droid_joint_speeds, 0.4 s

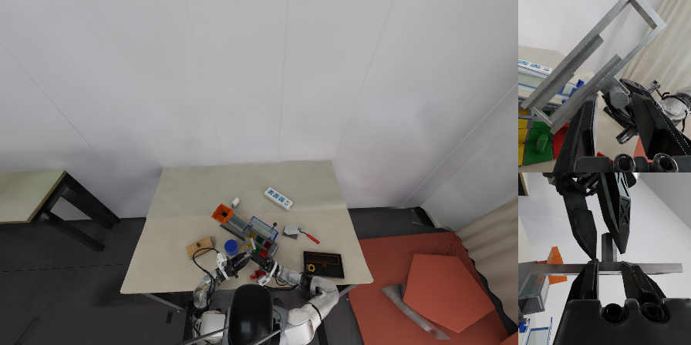R joints -51 -53 79 -19 -36 7 -46, 257 28 190, 38 83 41, -24 -34 91, 20. L joints 0 21 17 -43 -62 53 -27, 245 52 193, 57 -82 10, -77 -49 41, 31. Camera -47 -39 1093, 65 4 -76, 3 -100 -3

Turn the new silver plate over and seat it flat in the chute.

[0.00, 0.00, 0.00, 0.00, 0.00, 0.00, 0.00, 1.00, 0.00, 0.01, 0.00, 0.00, -0.01, 0.00, 0.02, 1.00]
